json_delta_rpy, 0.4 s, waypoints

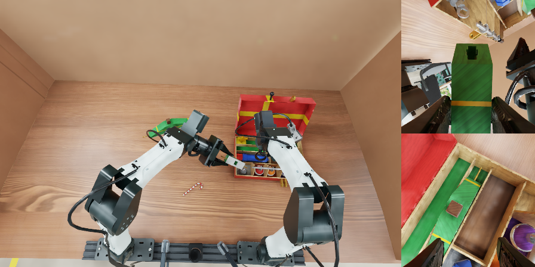R 371 -321 116, 21 -58 -79, -90 -42 6, 45. L 301 -106 171, -20 -84 -50, 79 -44 42, 27. Camera 54 -19 862, 45 2 -89, 3 -100 -1

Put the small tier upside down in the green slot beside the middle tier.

{"right": {"position": {"x": -33.4, "y": 30.5, "z": 20.8}, "rotation": {"roll": 13.0, "pitch": 5.3, "yaw": 34.7}, "grip": 0.56}, "left": {"position": {"x": 0.2, "y": -0.2, "z": 0.2}, "grip": 0.00}}
